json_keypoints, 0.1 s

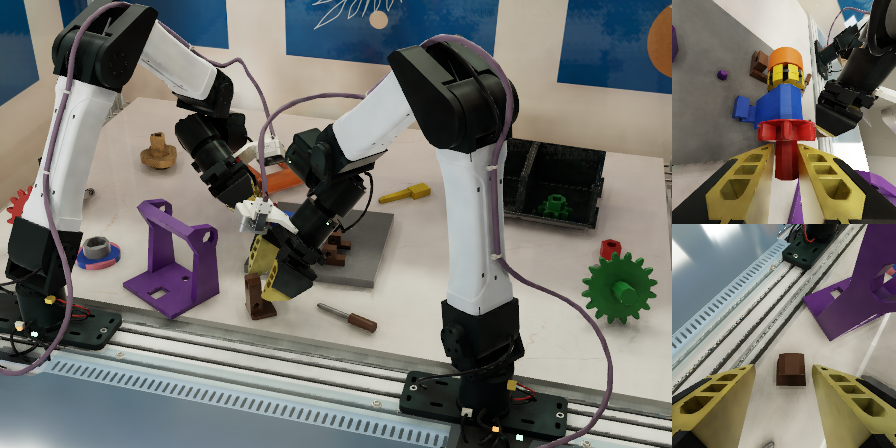R 113 23 55, -44 55 -71, 80 60 -4, 56. L 257 85 70, -45 -73 -52, -72 -5 69, 20. Camera -816 -344 756, 82 23 -52, 27 -96 0
{"right": {"points": [166.4, -42.3, 140.3, 83.1, 0.4, 56.2, 143.8, 45.8, 53.3]}, "left": {"points": [310.4, 172.4, 131.4, 242.4, 83.7, 83.4, 271.0, 85.6, 55.8]}}

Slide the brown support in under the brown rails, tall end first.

{"right": {"points": [169.1, -38.8, 138.1, 87.8, 5.9, 53.3, 147.8, 51.0, 52.8]}, "left": {"points": [310.3, 172.3, 131.5, 249.4, 84.1, 76.6, 263.8, 85.1, 62.7]}}
